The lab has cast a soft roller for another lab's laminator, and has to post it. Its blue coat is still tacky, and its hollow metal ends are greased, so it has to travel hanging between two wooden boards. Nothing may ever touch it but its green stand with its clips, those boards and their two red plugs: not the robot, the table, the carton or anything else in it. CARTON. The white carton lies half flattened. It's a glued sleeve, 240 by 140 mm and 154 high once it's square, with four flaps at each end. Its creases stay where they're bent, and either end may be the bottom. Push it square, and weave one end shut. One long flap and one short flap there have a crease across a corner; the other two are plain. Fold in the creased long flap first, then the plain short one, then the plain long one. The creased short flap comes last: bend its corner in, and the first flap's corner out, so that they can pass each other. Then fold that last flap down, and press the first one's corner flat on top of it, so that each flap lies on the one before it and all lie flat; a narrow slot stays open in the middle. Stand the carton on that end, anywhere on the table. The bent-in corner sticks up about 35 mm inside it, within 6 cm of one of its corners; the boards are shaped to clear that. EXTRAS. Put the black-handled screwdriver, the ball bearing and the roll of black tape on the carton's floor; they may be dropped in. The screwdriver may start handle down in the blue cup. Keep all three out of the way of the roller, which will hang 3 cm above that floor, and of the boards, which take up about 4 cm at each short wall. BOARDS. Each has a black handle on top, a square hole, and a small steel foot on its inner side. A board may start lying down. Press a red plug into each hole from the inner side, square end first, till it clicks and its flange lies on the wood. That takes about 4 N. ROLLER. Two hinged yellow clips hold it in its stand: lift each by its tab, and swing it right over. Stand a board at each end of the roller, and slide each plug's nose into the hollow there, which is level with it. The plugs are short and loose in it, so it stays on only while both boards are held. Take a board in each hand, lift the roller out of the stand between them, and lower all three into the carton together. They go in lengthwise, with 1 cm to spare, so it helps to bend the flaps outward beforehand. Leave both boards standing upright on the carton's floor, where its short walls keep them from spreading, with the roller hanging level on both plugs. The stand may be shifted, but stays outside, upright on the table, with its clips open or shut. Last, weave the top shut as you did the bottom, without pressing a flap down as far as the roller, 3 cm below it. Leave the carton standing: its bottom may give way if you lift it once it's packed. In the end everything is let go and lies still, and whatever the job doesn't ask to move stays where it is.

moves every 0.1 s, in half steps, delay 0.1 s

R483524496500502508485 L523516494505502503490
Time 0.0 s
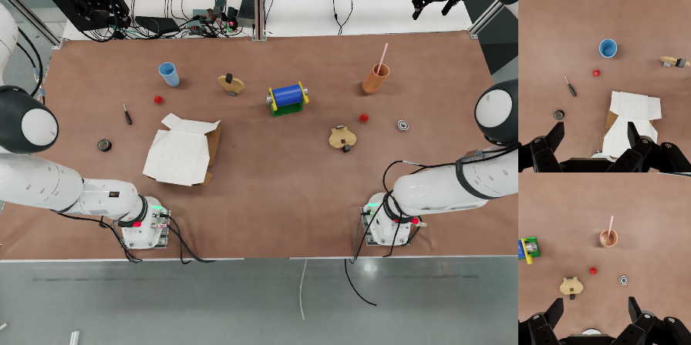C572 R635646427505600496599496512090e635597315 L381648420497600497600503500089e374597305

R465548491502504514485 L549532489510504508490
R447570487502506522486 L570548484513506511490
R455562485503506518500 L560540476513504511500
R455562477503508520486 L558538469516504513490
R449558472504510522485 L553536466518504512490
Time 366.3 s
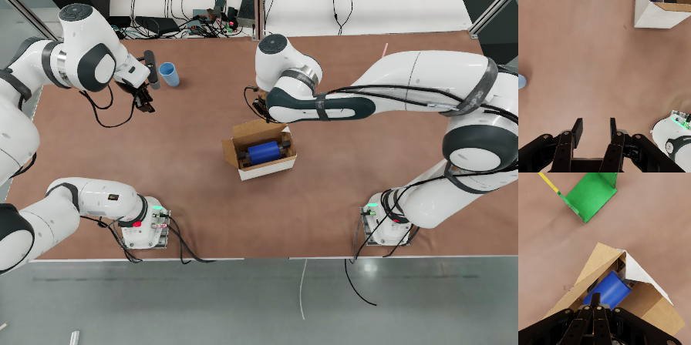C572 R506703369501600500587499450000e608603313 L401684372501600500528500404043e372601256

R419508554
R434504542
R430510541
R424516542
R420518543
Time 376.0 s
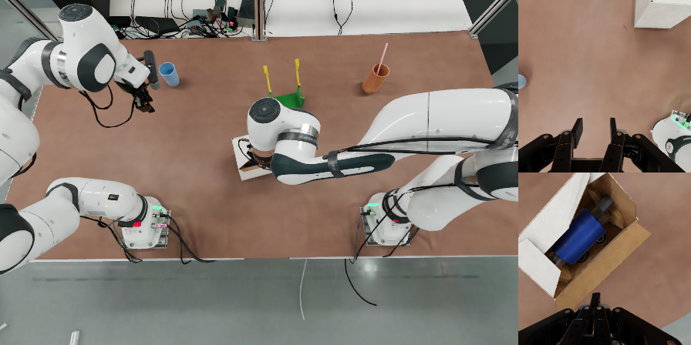C572 R506705319501600498588498453000e615597297 L401684372501600500528500404043e372601255

R524536465502506501500
R512560481502506501500
R504572491502506501500
R490554519
R477532541
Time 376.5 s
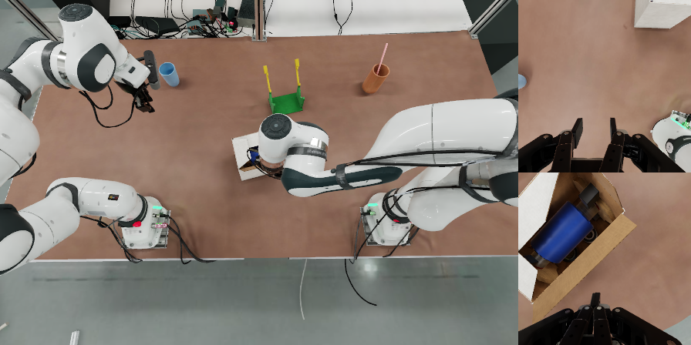C572 R511714316500600499588499452000e618596295 L401684372501600500528500404043e372601255

R467506566
R462490586
R457488596
R456494600
R458506595
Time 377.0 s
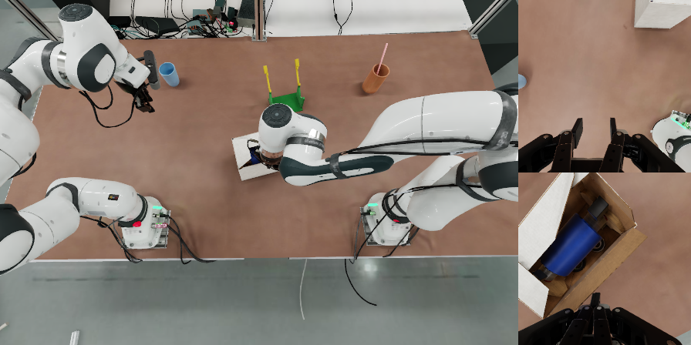C572 R508714328498600500586502449000e615597299 L401684372501600500528500404043e372601255

R461518590500498494500
R463526580500496494500
R465530573500496494500
R471538555500496494500
R475544538502498493500
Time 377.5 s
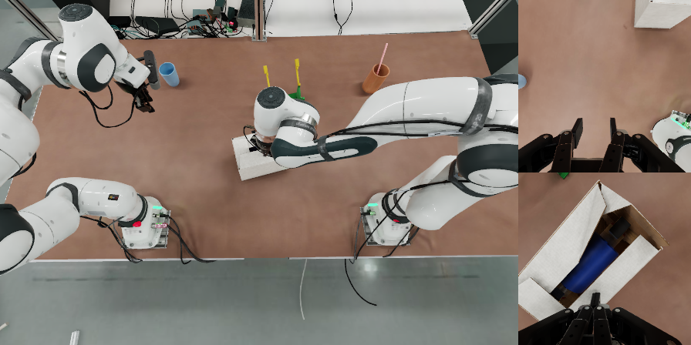C572 R505717340499600498586501449000e610600305 L401684372501600500528500404043e372601255

R479550524503498495500
R479556516
R487500516
R496444516
R511396520
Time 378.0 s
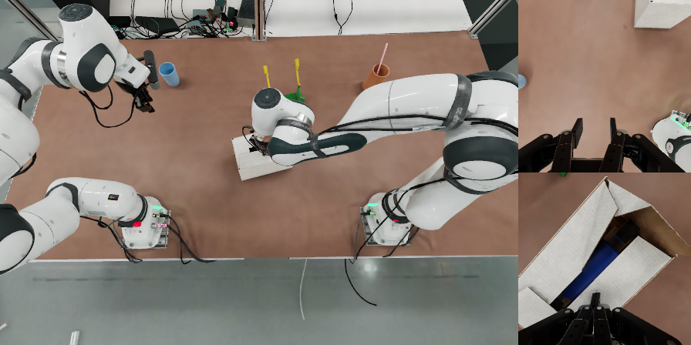C572 R505722341499600498586500450000e608601306 L401684372501600500528500404043e372601255

R529360524
R556378527
R575412528
R576452524
R587484523
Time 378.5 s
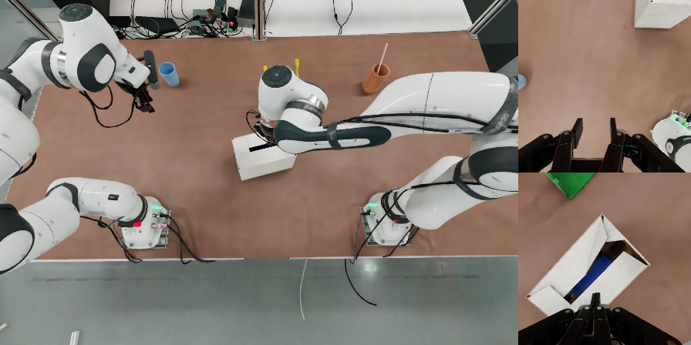C572 R513703347499600500586501450000e617597301 L401684372501600500528500404043e372601255

R592498522
R583500518
R586496521
R582492520
R575490520
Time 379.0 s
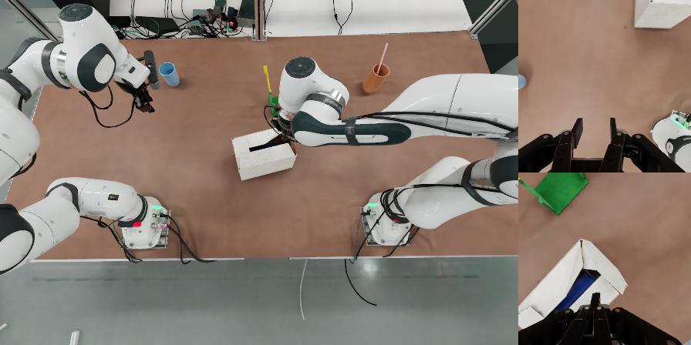C572 R528704351501600499586498450000e625595295 L401684372501600500528500404043e372601255

R553490513
R544490511
R535492509
R532492510
R530492511
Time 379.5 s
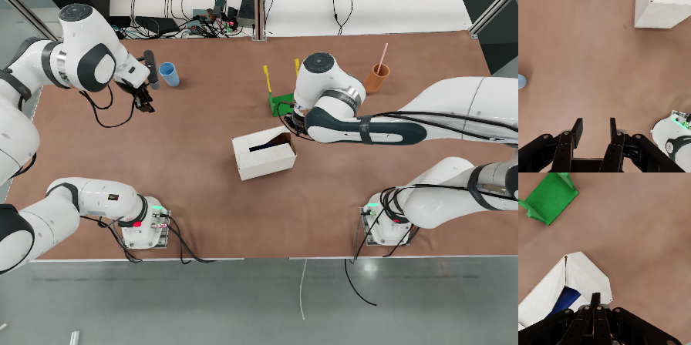C572 R538704354502600499586498450000e630594291 L401684372501600500528500404043e372601255

R523492511
R521492509
R517492508
R517490508
R517490508
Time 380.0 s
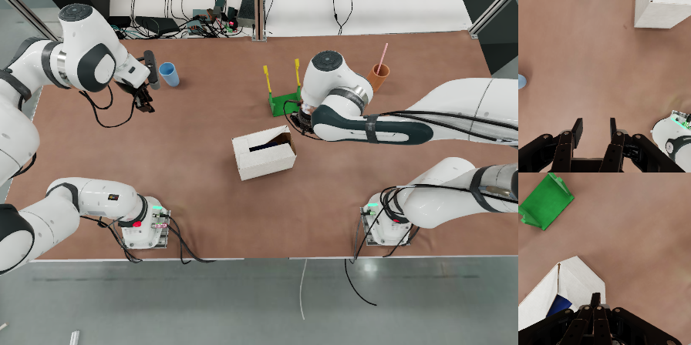C572 R542704355502600499586498450000e633594290 L401684372501600500528500404043e372601255

R510490508
R505490505
R501490504
R499490502
R497490503
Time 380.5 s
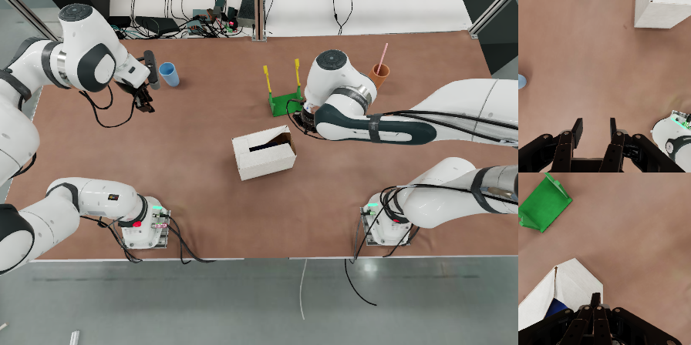C572 R544703356501600500586499450000e634594289 L401684372501600500528500404043e372601255

R497492503
R497492503
R497492503
R497490503
R497490503
R497490503
R497492503
R497494503
R497494503
R497494503
R497494503
R496494501
R496494501
R496494501
R498496499
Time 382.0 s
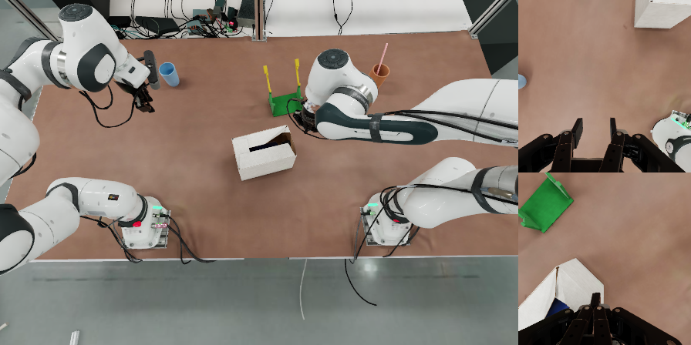C572 R544703356501600500586499450000e634594289 L401684372501600500528500404043e372601255

R498496499
R498496499
R498496499
R498496499
R498496499
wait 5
R496524499
R492550500
R485572500
R481590499
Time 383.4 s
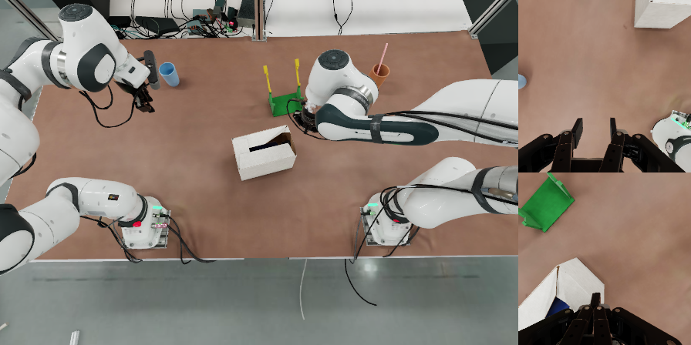C572 R544705356500600500587500450000e633594289 L401684372501600500528500404043e372601255

R452574492
R428552485
R410534480
R398526479
R403526486
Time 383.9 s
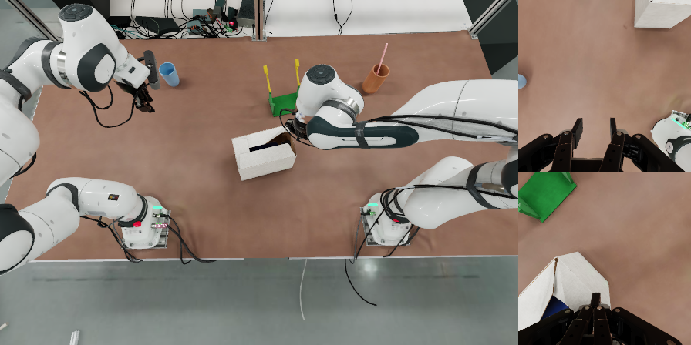C572 R535713352499600499588500452000e627595295 L401684372501600500528500404043e372601255

R411532492
R432542501
R448552505
R467560508503504495500
R478564512503504497500
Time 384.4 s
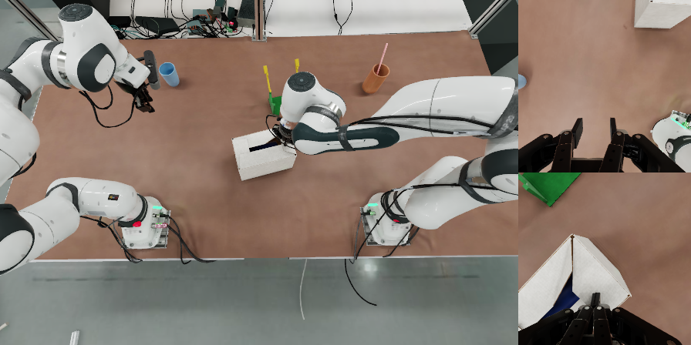C572 R525718349499600498587500451000e621596299 L401684372501600500528500404043e372601255

R485510514503504497500
R489458515505504497500
R490414527505502497500
R495384536505502495500
R499406562503504495500
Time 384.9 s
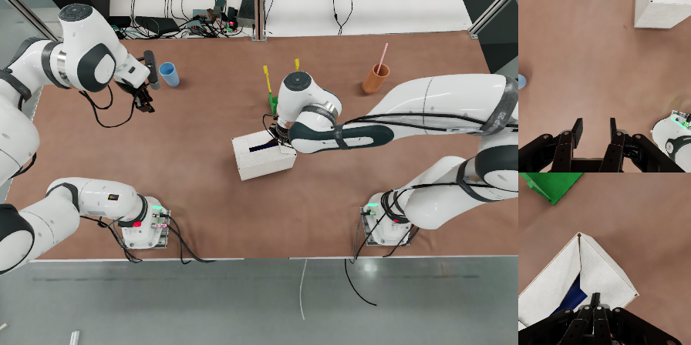C572 R522713351498600498587500451000e619597301 L401684372501600500528500404043e372601255

R502440586503502495500
R501476593503502495500
R501520591502500493500
R496550582500500492500
R495574553500498492500
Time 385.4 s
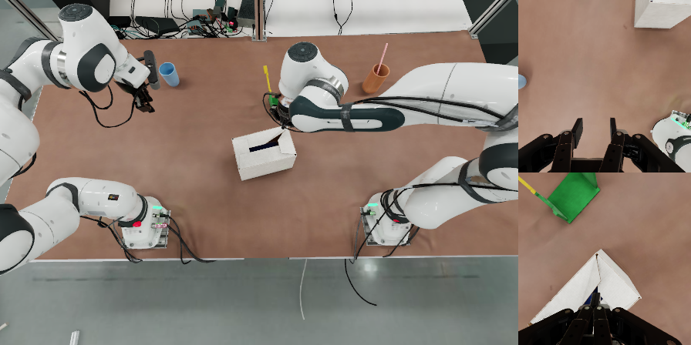C572 R523704363497600499586502449000e620597302 L401684372501600500528500404043e372601255

R492586533500498494500
R493586514503498495500
R498582500503498495500
R502574493505498495500
R505570486505498497500
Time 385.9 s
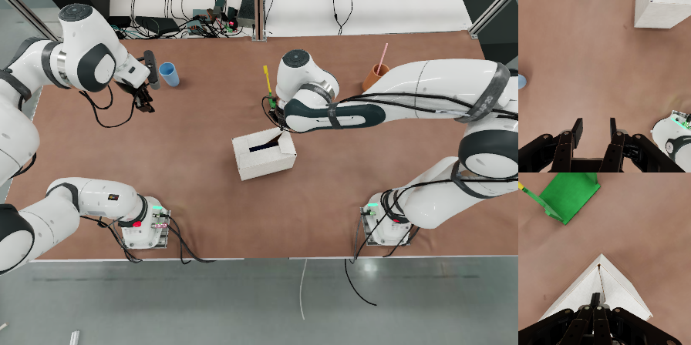C572 R523716365499600497586500450000e615598307 L401684372501600500528500404043e372601255

R503564489505500497500
R504564491505500497500
R503518495505502497500
R500476500505502497500
R486438487503502495500
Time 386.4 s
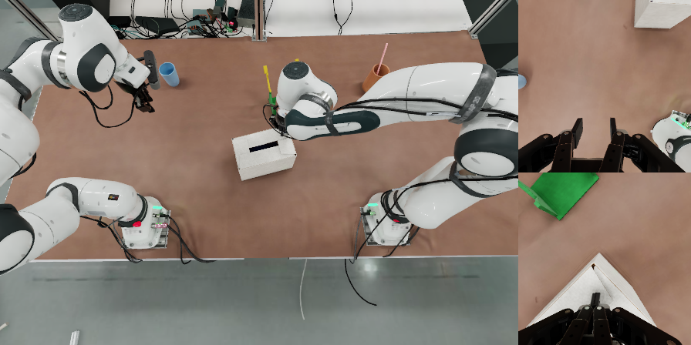C572 R523722363499600498587500451000e614599307 L401684372501600500528500404043e372601255

R475410473503502495500
R454398448503502495500
R436400430503504495500
R425410416503506495540
R422418413501506496540
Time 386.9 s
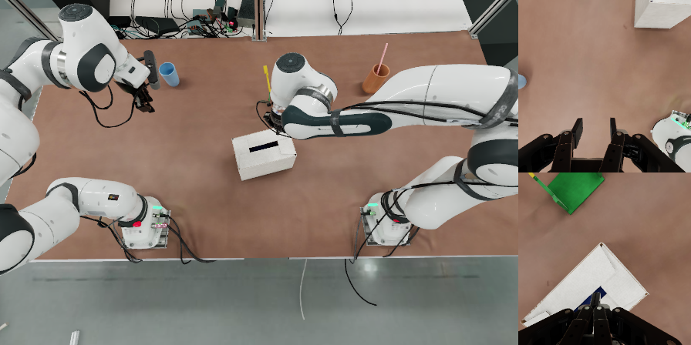C572 R515704354499600499588501452001e617597302 L401684372501600500528500404043e372601255

R421422417501506496540
R420424423501506496540
R444448452500506494540
R464476480500506494540
R482500503500506494536
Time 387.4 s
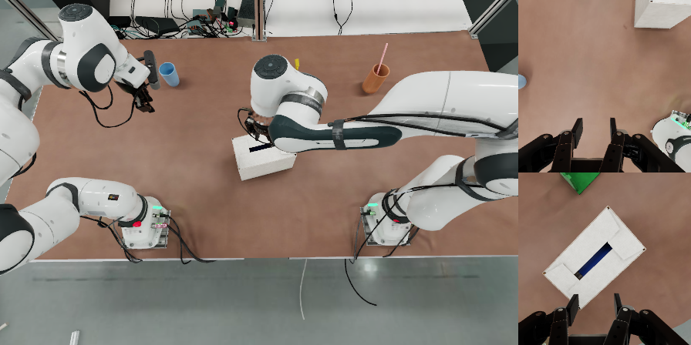C572 R503689338498600499588502453067e616597300 L401684372501600500528500404043e372601255

R489514515500506494523
R491518515500506494509
R491516515502506493500
R489512515502506493500
R489510515503506495500
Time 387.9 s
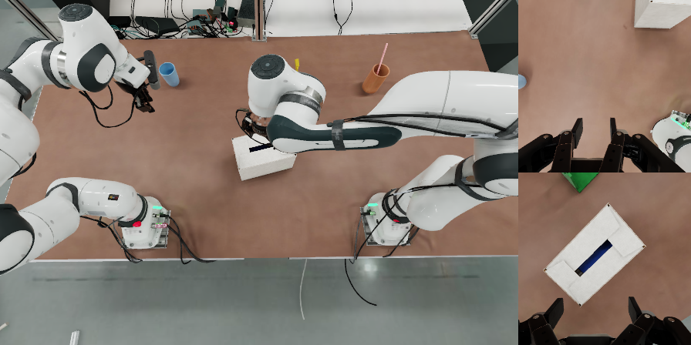C572 R503690338498600499588501453089e615597300 L401684372501600500528500404043e372601255

R489510515503506495500
R491510515503506495500
R491512515503506495500
R491512515503506495500
R491512515503506495500
R491512515503506495500
R491512515503506495500
R491510515503506495500
R492508510501504496500
R495502505
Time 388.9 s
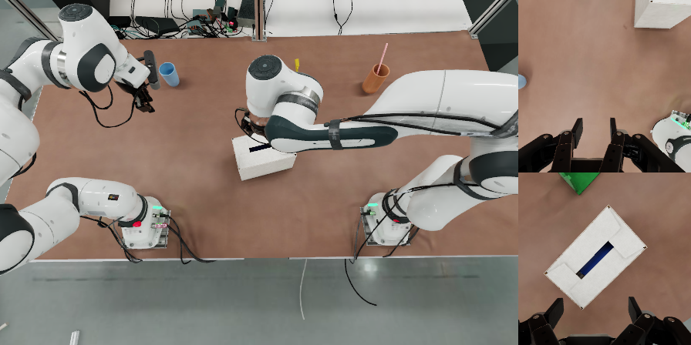C572 R502691340500600500587500451089e614598301 L401684372501600500528500404043e372601255

hold
R502496501
R502496501
R504498501
R504498501
R504498501
R504498501
R504498501
R502498501
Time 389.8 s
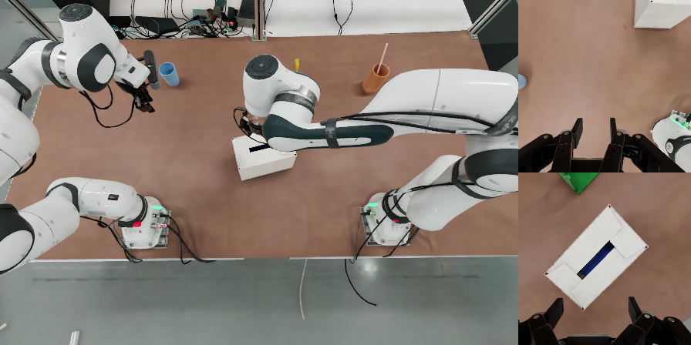C572 R502692340500600499587499450089e613598302 L401684372501600500528500404043e372601255

hold
hold
hold
hold
hold
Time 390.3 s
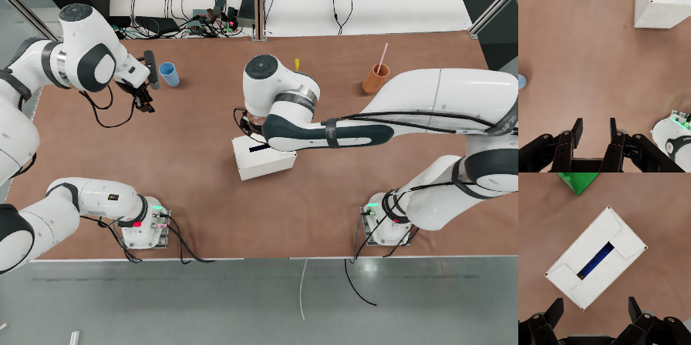C572 R502691340501600500587499450089e613598302 L401684372501600500528500404043e372601255

hold
hold
hold
hold
hold
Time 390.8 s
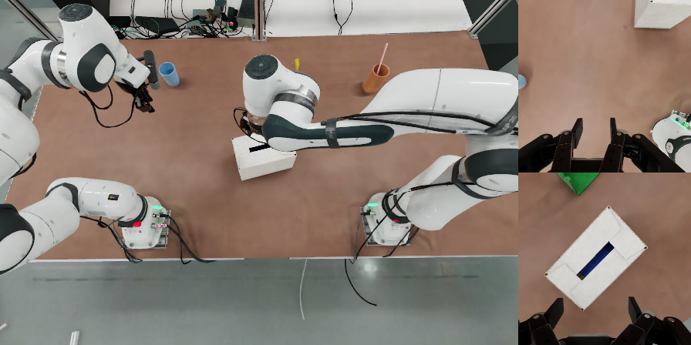C572 R502691340501600500587499450089e613598302 L401684372501600500528500404043e372601255

hold
hold
hold
hold
hold
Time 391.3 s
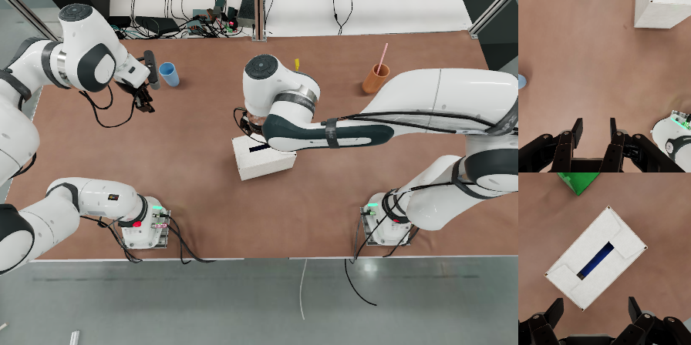C572 R502691340501600500587499450089e613598302 L401684372501600500528500404043e372601255

done
